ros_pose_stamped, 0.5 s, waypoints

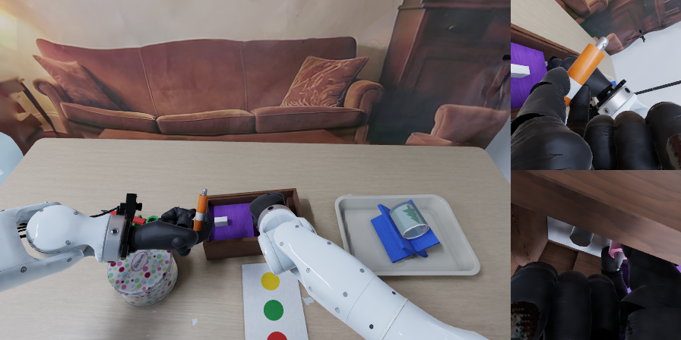R 520 -32 22, 7 40 -91, -99 17 0, 16, tips 12 -135 186, 8 -160 188, -6 -136 119, 4 -134 105, 26 -135 103. L 448 101 169, 77 -28 -57, -34 -94 0, 15, tips 21 139 188, 21 166 184, -1 143 106, 14 142 90, 39 133 86. Camera 89 -14 686, 69 0 -73, -1 -100 -1
right_pose: {position: {x: 0.5198, y: -0.0316, z: 0.0219}, orientation: {x: -0.629, y: 0.748, z: 0.134, w: 0.161}}
right_gripper: {position: 0.0157}
right_thumb: {thumb_x: 0.0121, thumb_y: -0.1349, thumb_z: 0.1862}
right_index: {index_x: 0.0080, index_y: -0.1604, index_z: 0.1878}
right_middle: {middle_x: -0.0057, middle_y: -0.1358, middle_z: 0.1188}
right_ring: {ring_x: 0.0041, ring_y: -0.1345, ring_z: 0.1050}
right_little: {little_x: 0.0256, little_y: -0.1354, little_z: 0.1029}
left_pose: {position: {x: 0.4481, y: 0.1005, z: 0.1694}, orientation: {x: 0.873, y: -0.154, z: 0.456, w: 0.080}}
left_gripper: {position: 0.0153}
left_thumb: {thumb_x: 0.0207, thumb_y: 0.1385, thumb_z: 0.1885}
left_index: {index_x: 0.0213, index_y: 0.1656, index_z: 0.1840}
left_middle: {middle_x: -0.0015, middle_y: 0.1427, middle_z: 0.1060}
left_ring: {ring_x: 0.0142, ring_y: 0.1424, ring_z: 0.0901}
left_little: {little_x: 0.0394, little_y: 0.1331, little_z: 0.0859}

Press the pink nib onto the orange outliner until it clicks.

right_pose: {position: {x: 0.5200, y: -0.0316, z: 0.0918}, orientation: {x: -0.629, y: 0.748, z: 0.134, w: 0.161}}
right_gripper: {position: 0.0000}
right_thumb: {thumb_x: 0.0120, thumb_y: -0.1348, thumb_z: 0.1863}
right_index: {index_x: 0.0079, index_y: -0.1605, index_z: 0.1878}
left_pose: {position: {x: 0.4482, y: 0.1005, z: 0.1695}, orientation: {x: 0.873, y: -0.154, z: 0.455, w: 0.080}}
left_gripper: {position: 0.0000}
left_thumb: {thumb_x: 0.0202, thumb_y: 0.1389, thumb_z: 0.1885}
left_index: {index_x: 0.0211, index_y: 0.1662, index_z: 0.1845}
left_little: {little_x: 0.0394, little_y: 0.1332, little_z: 0.0858}
